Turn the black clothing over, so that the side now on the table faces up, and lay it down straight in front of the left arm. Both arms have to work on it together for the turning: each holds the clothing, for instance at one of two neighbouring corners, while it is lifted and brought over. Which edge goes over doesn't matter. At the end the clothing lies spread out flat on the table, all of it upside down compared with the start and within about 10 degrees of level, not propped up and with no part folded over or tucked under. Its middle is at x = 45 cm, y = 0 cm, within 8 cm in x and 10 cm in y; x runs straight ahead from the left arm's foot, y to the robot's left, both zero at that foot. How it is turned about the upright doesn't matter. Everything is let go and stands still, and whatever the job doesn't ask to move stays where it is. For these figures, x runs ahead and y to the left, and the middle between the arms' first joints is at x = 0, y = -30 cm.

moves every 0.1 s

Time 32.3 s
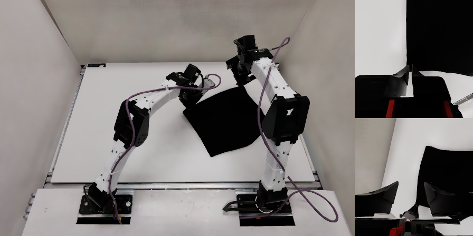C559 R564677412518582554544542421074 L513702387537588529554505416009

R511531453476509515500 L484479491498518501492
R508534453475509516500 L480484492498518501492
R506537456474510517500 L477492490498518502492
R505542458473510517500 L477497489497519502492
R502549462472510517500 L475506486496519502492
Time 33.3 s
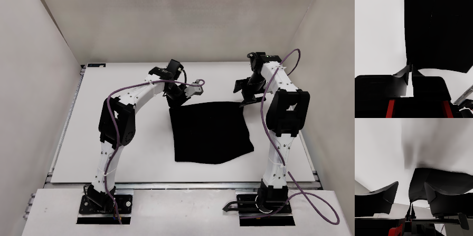C559 R572701395497599510517510402075 L498698383543589515522506403009

R493525484488504507500 L495518494498508499492
R493522486491503505500 L498517495498505499492
R494523486492502503500 L499516495497503499492
R495526486492502503500 L499514495497502499492
R495527486491502503500 L499515495497502499492
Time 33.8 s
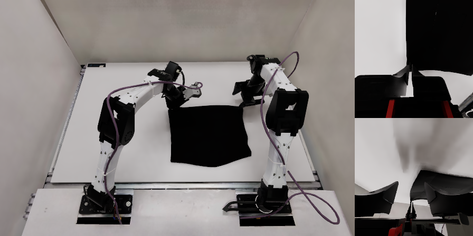C559 R571704394493600507515508402075 L496701384544589514517507402009

R496524487492502503500 L499516494496501499492
R496525486492502502500 L498516494496501499492
R496526485491502502500 L498516494496501499492
R496525485491502502500 L498516493496501499492
R496522486491502502500 L498514493496501499492
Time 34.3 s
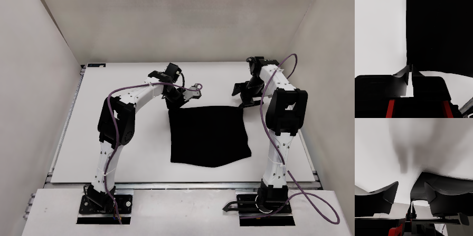C559 R571707395493599508515509402075 L496704384544589515517508402009

R496520485491502502500 L498512493496501499492
R496520484491502502500 L498510493496501499492
R496519484491502502500 L498510493495501499492
R496519484491502502500 L498509493495501499492
R496518483491502502500 L498509493495501499492
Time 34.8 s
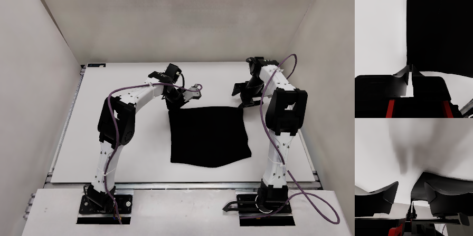C559 R571707395493599508515509402075 L497704384544588515517508402009

R496518483491502502500 L498509493495501499492
R496519483491502502500 L498509493496501499492
R496517484491502502500 L498509493496501500492
R496517484491502502500 L498509493496501500492
R496517484491502502500 L498509493495501500492
R496517484491502502500 L498509493495501500492
R496517484491502502500 L498509493496501500492
R496517484491502502500 L498509493496501500492
R496517484491502502500 L498509493496501500492
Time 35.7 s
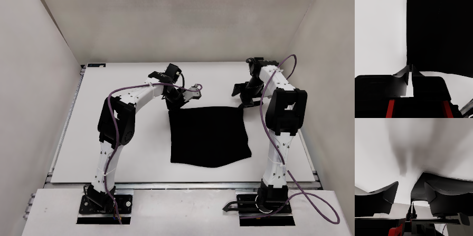C559 R571708395493599507515508401075 L497704384544588515516508402009

R496516484492501502500 L498509493496501500492
R497512487493501502500 L498509493496501500492
R497505492496500501500 L497509493496501500492
R498501496 L498508494496501500492
R499501497 L498506496497501500492
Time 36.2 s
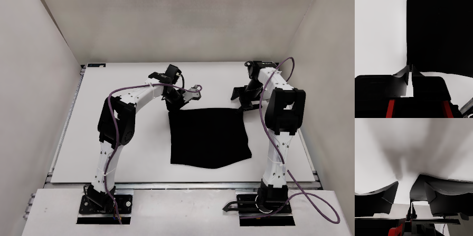C559 R570711392491600502514503401075 L496705383544589513516507402009

R499501497 L498505497
R499500498 L498505497
R499500498 L498505497
R499500498 L498505497
R499500498 L498505497
R499500498 L499505497
L499505497
L499505497
L499505497
L499505497
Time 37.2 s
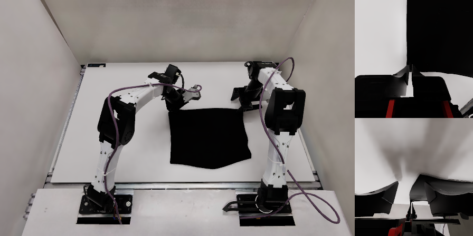C559 R570712392491600501513502401075 L496705383545588513516506401009

R498494498499501499500 L499506497
R498488497499503498500 L499507498
R496485493499507496500 L499512500
R496484491500511494500 L500515501
R496484493501509494500 L499516502
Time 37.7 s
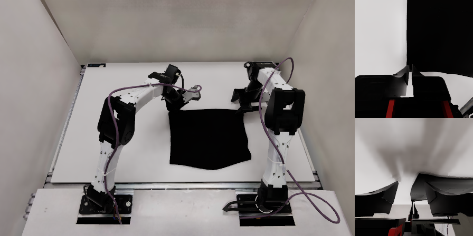C559 R569712389492600497507497400075 L497705383545588512515505401009

R496487493502507494500 L499516502
R499489498504505494500 L499517503
R501492498504504494500 L499517503
R501493501505503495500 L500518503
R500496501505503495500 L500518503
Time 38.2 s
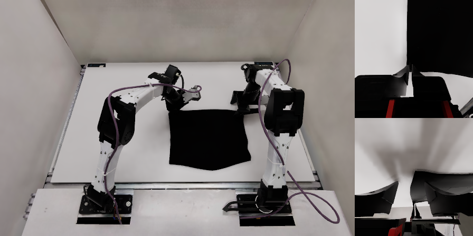C559 R568712387495600496501496400075 L497705383546588511514505401009

R500498501504503495500 L500519503
R500499501504502495500 L500519503
R500498501503501496500 L500518503
R500498500503501496500 L499517503
R500498500502501496500 L499516503
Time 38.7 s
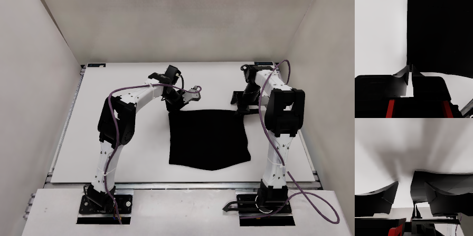C559 R568713387496600497499497400075 L497706383546588511514505401009

R500498500502501496500 L499516503
R499498500502500496500 L500516503
R500498500502500496500 L500516503
R500498500502500497500 L500516503
R500498500502500497500 L499516503
R500498500502500497500 L499516503
R500498500502500497500 L499514503
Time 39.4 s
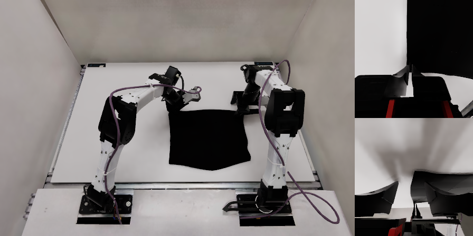C559 R568713387497600497499497400075 L497708383545588511514505401009

R500498500502500497500 L500511502
R500498500502500497500 L500509502
R500498500502500497500 L500509502
L500509502
L499509502
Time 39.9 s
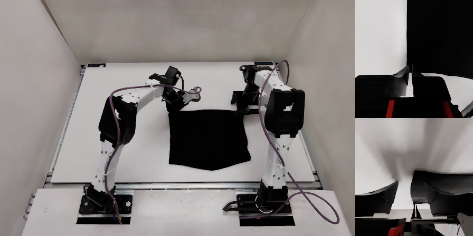C559 R568712386499600498498498400075 L497708383545589511514505401009

L500509502
L499508502
L500507502
L499506502
L500506502
L499506502
L500506502
L499506502
L500506502
L500506502
L500506502
L499506502
L499506502
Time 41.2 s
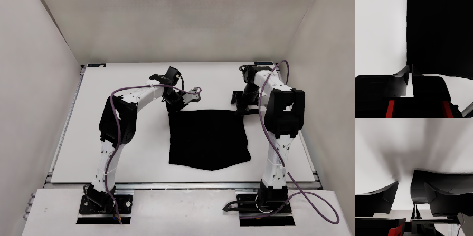C559 R568712386500600499498499400075 L497709383545589511514505401009

R500501498500500500476 L499506502
R500502496500500500476 L500505502
R500503496500500500465 L500505502
R500503500502500500480 L499506501
R500504501502500500471 L499506500
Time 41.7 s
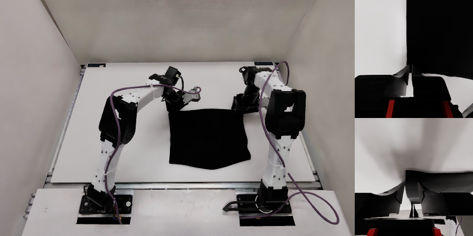C559 R568712383500600496499496400034 L496709384545588511514505401009

R500505503503500500482 L499506500
R500506502502500500469 L499506500
R500506499500500500479 L500506500
R501506496498500500488 L500506500
R501504496497500500490 L499506500
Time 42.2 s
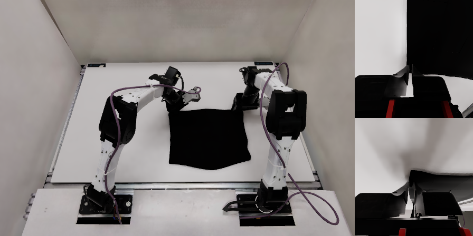C559 R568713385500600501498501400010 L497709383546588511514505401009

R501504496497499500490 L499506500
R501504496498499500490 L499506500
R501504496 L499506500
R500504496 L499506500
R501504496 L499506500
R500504496 L499505500
R501504496 L499505500
R500504496 L499503500
R500504496
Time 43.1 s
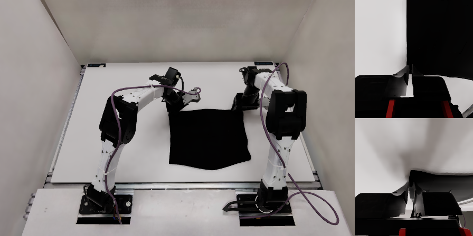C559 R568713385500600501497501400010 L497710383545588511514505401009

R500504496
R501504496
R501504496
R500504496
R500504496
R501504496
R500495498497499500491 L498493502
R499487500497499500491 L497485503499499500492
R496466505 L493466508
R493449511499500500491 L490446514501499500492
R489438515503501501491 L487431519506500499492
R486439512505502501491 L480427521510501500492
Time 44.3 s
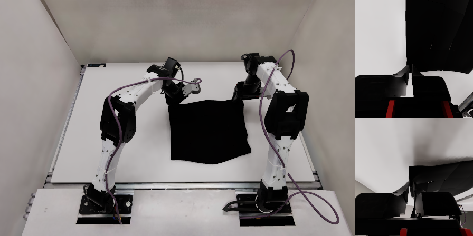C559 R566696392500600508497508400009 L496697388546588513516506401009

R484451505506503502491 L477437517513502501492
R483456504509503502491 L477441517516503502492
R485458506513503501491 L477442518520504502492
R485450511519504501491 L477433521525505501492
R486447514523504501491 L477423525529505500492
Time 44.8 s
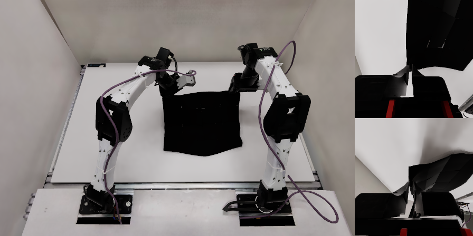C559 R559683394499598519495519402009 L489687393544587522514518403009

R492461514518503500492 L482433521525504499492
R493463518519504500492 L482438522526504500492
R494465521520504499492 L481444522525503501492
R492460521523505499492 L478442523527503501492
R489450522526505499492 L476432525529503500492
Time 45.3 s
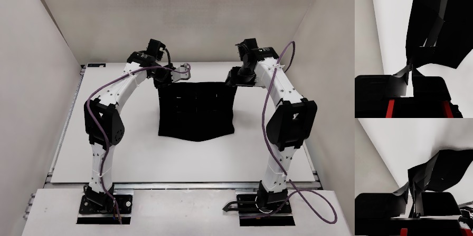C559 R553673397500593538492537408009 L484674400546580538510538408009

R489443524528505499492 L475424526531503500492
R495454521522504499492 L481433521527502500492
R496457521520504499492 L482434519526502500492
R496458520520505498492 L482437518525503500492
R491446524525505498492 L475427523529503500492
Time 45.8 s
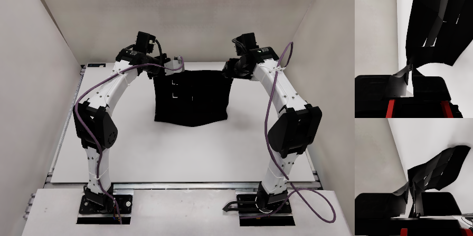C559 R548660402502583556490556418009 L479661407548570553508556418009

R492450520522504498492 L477434518526502499492
R490439522525505499492 L474422520530502499492
R493439523525506498492 L476421519530503498492
R498448521522506498492 L483430515526503499492
R497444522523505498492 L480430516526503499492
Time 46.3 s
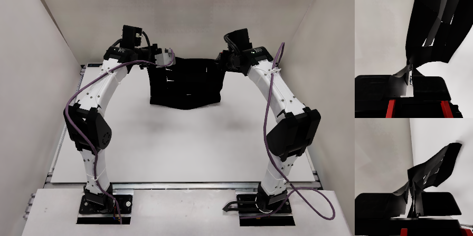C559 R540649407503570571490571431009 L472650414550558565508571430009

R496443523524506498492 L478429517527503499492
R492437525527506498492 L475423520530503498492
R495444522523505499492 L478428515527502498492
R492448524523505499492 L476427517529502498492
R492451528524506499492 L476427518530503499492
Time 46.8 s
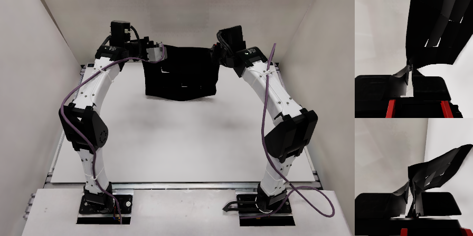C559 R534638411505555583490583445009 L465642422552545572509582443009

R486454534526506498492 L472430524532503499492
R481459540528506497492 L466435528533503499492
R477470543527506496492 L463446533533502499492
R478478544526506496492 L465459537531503499492
R482482543525507496492 L468472539529503499492
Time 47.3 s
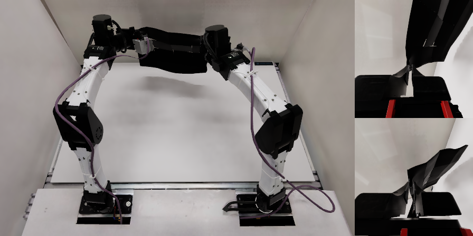C559 R524632421507535593489593466009 L455630432555525580511593464009

R484486542524508495492 L471480539528504499492
R485486540524508496492 L472479535527503499492
R488484537523507496492 L473474530527503500492
R493482529519506497492 L478469522524502500492
R496481524517506498492 L482463517523502500492
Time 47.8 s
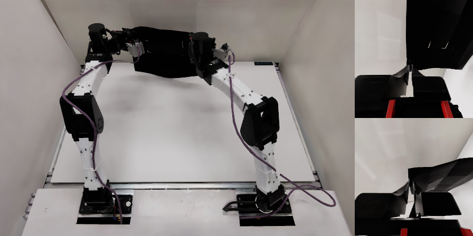C559 R514637433511517598493598484009 L445640446558511580513597478009

R498479520515505498492 L484456513523501500492
R498480518514505499492 L485452510522500500492
R497484516513504498492 L485457508520500500492
R499487513510503498492 L486461506516499500492
R499489512509503498492 L487465505514499500492
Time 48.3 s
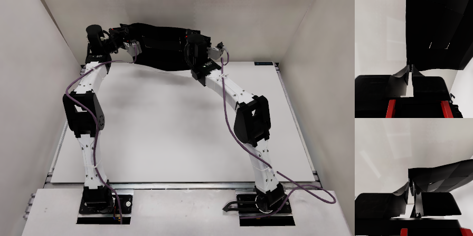C559 R511636438515506599494600495009 L442639452561500579513599489009

R500488511508502498492 L487465504513499500492
R500488512509503499492 L487465504514499500492
R499490512508502499492 L486467504513499499492
R499491511507502498492 L486468503513498499492
R500492509506502498492 L488468501511498500492
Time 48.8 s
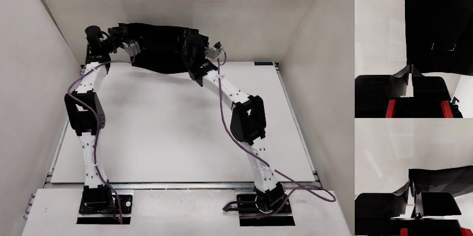C559 R509636440516502599494600499009 L441639455562497579514599493009

R502490506505501498492 L490465499511498500492
R503489505505501499492 L491463497511498500492
R503489505505501499492 L491463497511498500492
R504490505504501499492 L492465497510498500492
R503490505504501499492 L491466497510498500492
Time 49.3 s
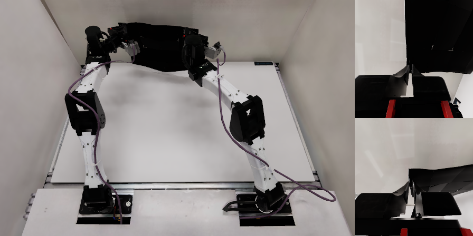C559 R509636441516501599494600500009 L440639455561496579514599495009

R503491505504501498492 L491467497509498500492
R503491505504501498492 L491467497509498500492
R503491505504501498492 L491467497509498500492
R503491505504501499492 L491467497509498500492
R503491505504501499492 L491467497509498500492
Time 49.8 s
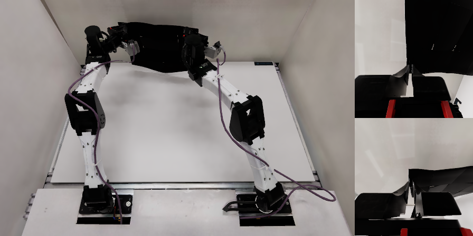C559 R509635441516499599494600502009 L440638455562495579514599496009

R504493505503501499492 L492469497509498500492
R503497505 L494477498507498500492
R504502505500501497492 L495485498504498500492
R503505505500501497492 L496488499503499500492
R504505506500501497492 L496489499
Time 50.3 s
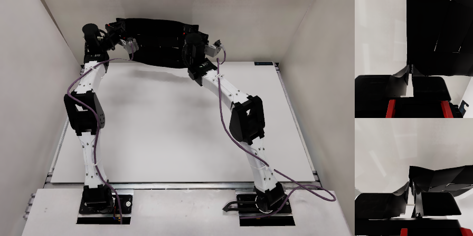C559 R509632440516497599492600505009 L439633455561491578514599501009

R503505506499501497492 L496490499
R504507506499501496492 L496493499
R503508505499501496492 L496495500
R503509506498501496492 L496495500
R503509506498501496492 L496495500
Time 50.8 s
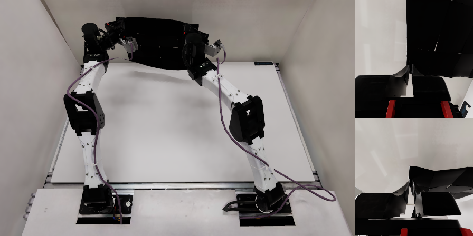C559 R509631440516496599492600506009 L439632455562490578514599501009

R504509506498501496492 L496495500
R504509506498501496492 L496495500
R503509506498501496492 L496495500
R503509505498501496492 L497496500
R503509505498501496492 L497496500
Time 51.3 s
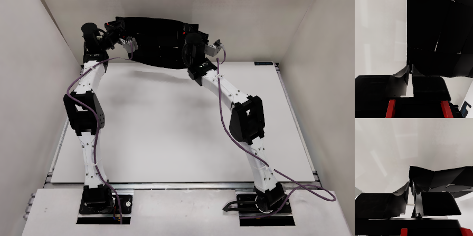C559 R509631440516496599492600506009 L439632455562490578514599502009

R503509505498501496492 L497496500
R503509506498501496492 L497496500
R504509506498501496492 L497496500
R502509505498501496492 L497497500
R501509505498501496492 L498497500
R501509504498501496492 L498497500
R502508505498501496492 L498497500
R502508505498501496492 L498497500
R502508505498501496492 L498497500
R502509504498501496492 L498497500
R502509504498501496492 L498497500
R502508504498501496492 L498497500
R502508504498501496492 L498497500
R502509504498501496492 L499497500
R502509504498501496492 L499497500
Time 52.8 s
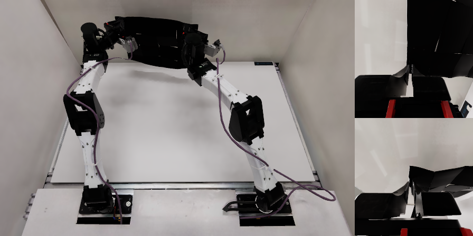C559 R508631440516496599492600506009 L439631455561490578514599502009

R502508504498501496492 L499498500
R502509504498501496492 L499498500
R503509504498501496492 L499498500
R502508504498501496492 L499498500
R502508504498501496492 L499498500
R502509504498501496492 L499498500
R503509504498501496492 L499498500
R501512496498501496492 L498502492
R499515488497501496492 L496505484499499500492
R497521475497501496492 L494513471497499500492
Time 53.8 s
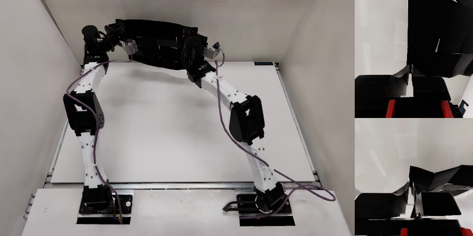C559 R508637440516498599493600503009 L438637454561492579514599499009

R498514463497501497492 L492507459498499501492
R498500456 L492489450502500501492
R499491455 L493476447506500502492
R501494457502502501492 L495478447507501502492
R503506460 L497489448505502502492
